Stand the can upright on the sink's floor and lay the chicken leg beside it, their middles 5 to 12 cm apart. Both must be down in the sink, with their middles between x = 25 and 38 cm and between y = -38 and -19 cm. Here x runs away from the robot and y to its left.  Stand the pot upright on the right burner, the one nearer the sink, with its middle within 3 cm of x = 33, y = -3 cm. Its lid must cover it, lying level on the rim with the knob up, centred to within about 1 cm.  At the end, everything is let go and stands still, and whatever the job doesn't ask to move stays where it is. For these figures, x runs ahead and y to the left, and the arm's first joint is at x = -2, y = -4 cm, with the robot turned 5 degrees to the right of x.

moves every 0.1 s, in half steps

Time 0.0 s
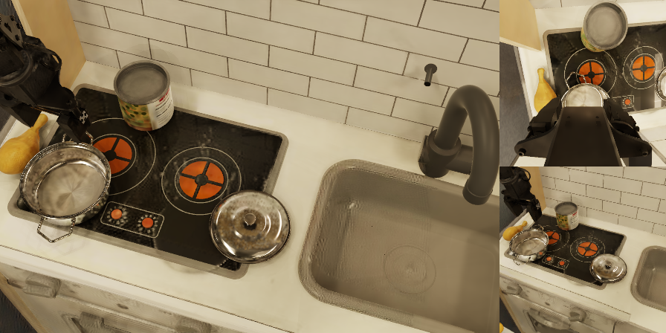C559 R444637347515598512408509538056

R519498512496500498500
R537500525492502497500
R558500554491502495500
R579504573489504493500
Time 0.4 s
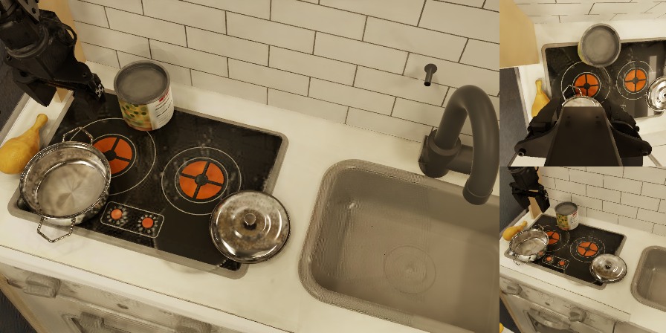C559 R449635355518598510407513535056

R575518576489506493500
R566532569489506493500
R541538546491504495500
R525538527490504497500
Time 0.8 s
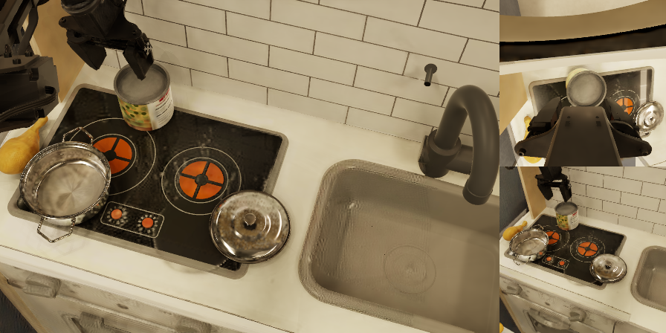C559 R459638368522597505409519537056

R513526510492502499500
R506516501
R504508497
R504506499
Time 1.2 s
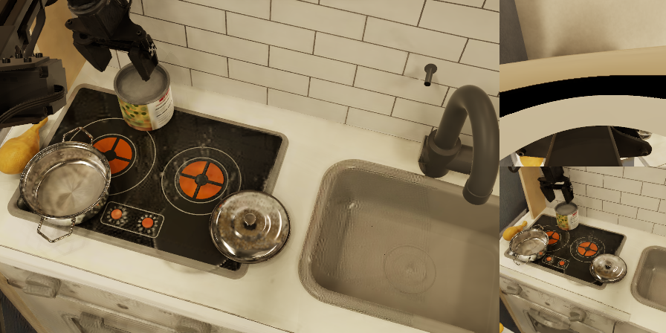C559 R459640369523597503409520537056

R504506497
R504506497
R502504498
hold
hold
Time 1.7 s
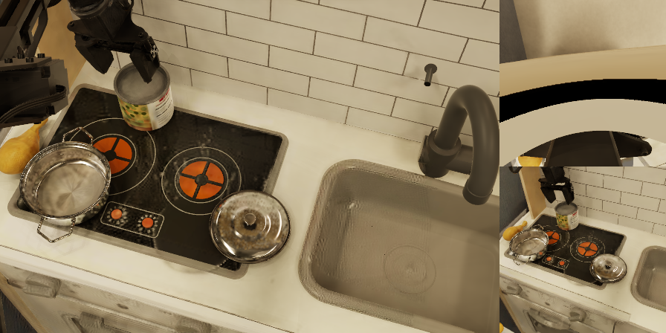C559 R460640369523597502409520537056

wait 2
R498524498501500496500
R498548498499500492500
R505544495497502490500
R509534489495502491500
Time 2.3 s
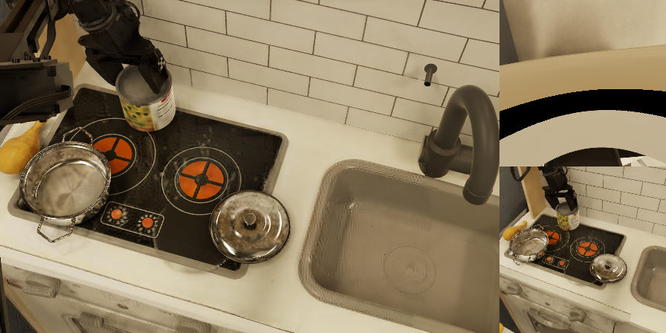C559 R462646368528596500411526538056

R515518494
R517510496500504500500
R527506493503506506500
R537500491507506511500
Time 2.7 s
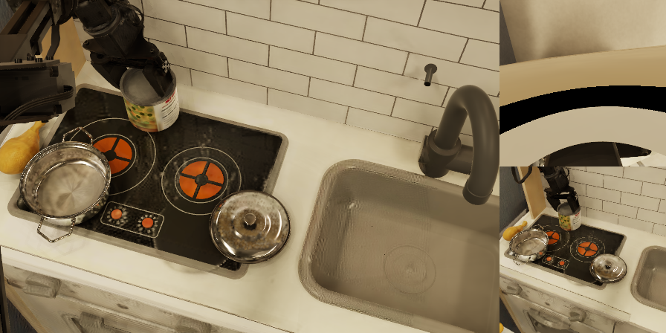C559 R464646368528596502411525538056

R544500487513506528500
R544504484518504545500
R539506483522502549500
R539510483520502549500
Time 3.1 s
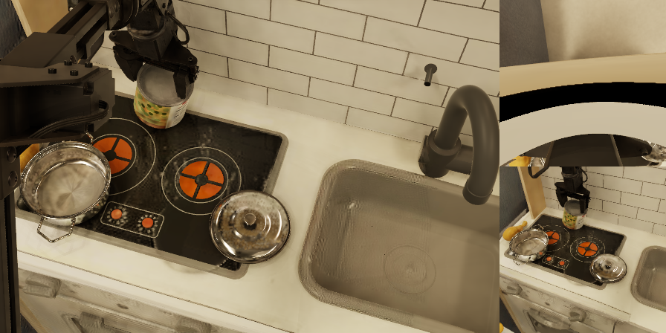C559 R469643367497599516407491535056

R537518479509504543500
R536524472499504538500
R534526470497504536500
R532530470497504540500
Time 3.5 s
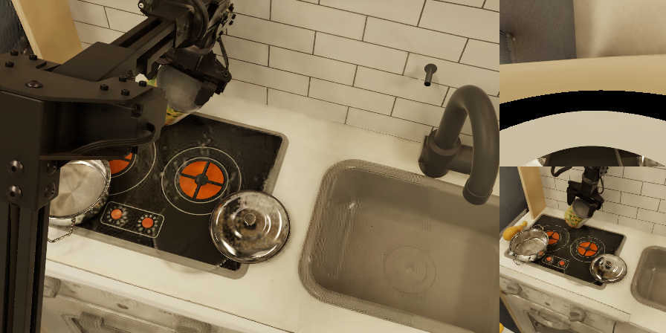C559 R474643365469592523412463531056

R526524473499502538500
R517516480501500536500
R516504484499498520500
R518496488498498504500
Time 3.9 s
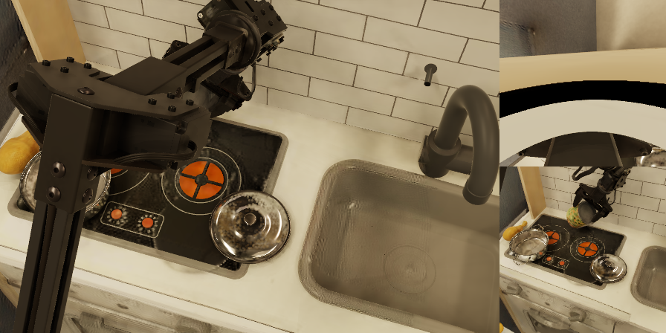C559 R478643363452584523420447529056

R511484495498498488500
R510476499495498479500
R504474499489500474500
R496476498487500474500
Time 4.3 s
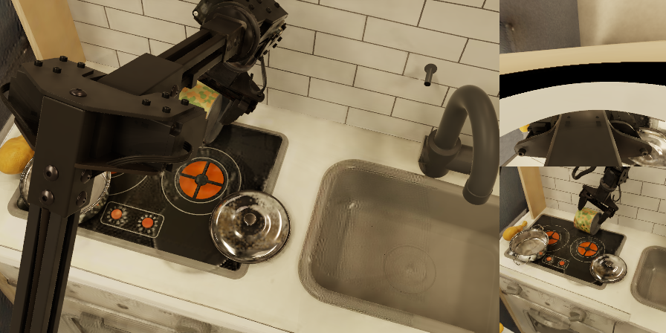C559 R482642360464592515414461533056

R492490503492500481500
R493508507496500485500
R495508507499502490500
R495502507
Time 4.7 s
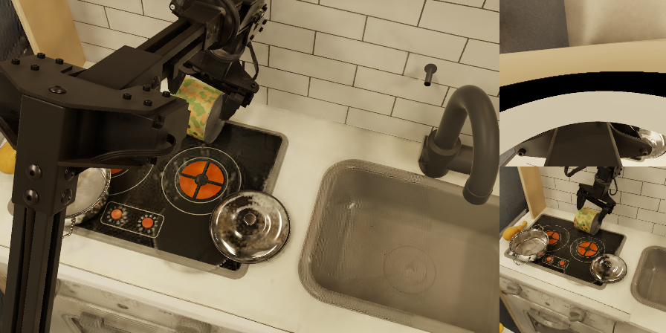C559 R481642360472595512411470534056

R496500503
R498500504
R498498504
R498498504
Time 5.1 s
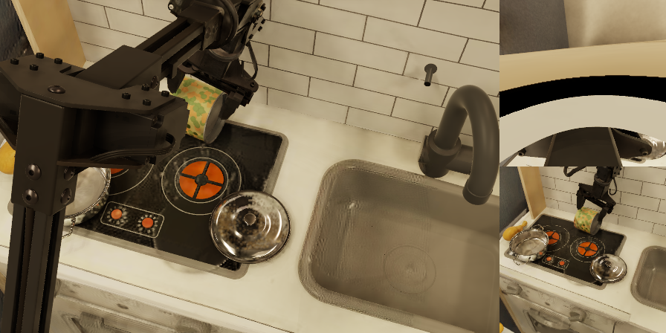C559 R481642360473595512411470535056

R496500501
hold
hold
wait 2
R491500507497510496500
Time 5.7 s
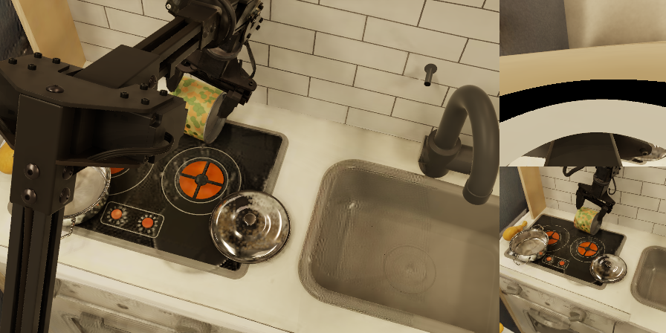C559 R481642361474596513412471537056

R482498516495520489500
R474504511490510481500
R475508507485498476500
R477510507483496474500
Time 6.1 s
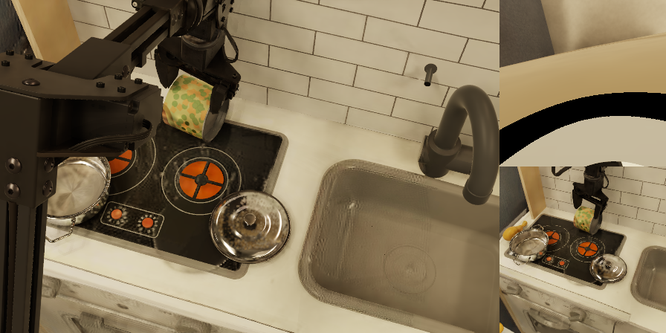C559 R479643363490599508412488546056

R479512505483496472500
R482518502488496482500
R483518504495496493500
R492512501
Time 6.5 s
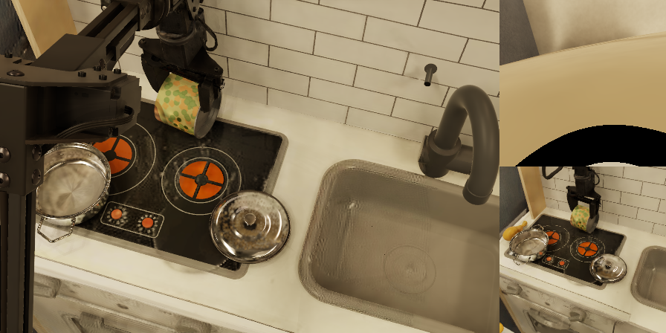C559 R476645364502600502410501545056

R498506500
R498504498
hold
R500502498498500500460
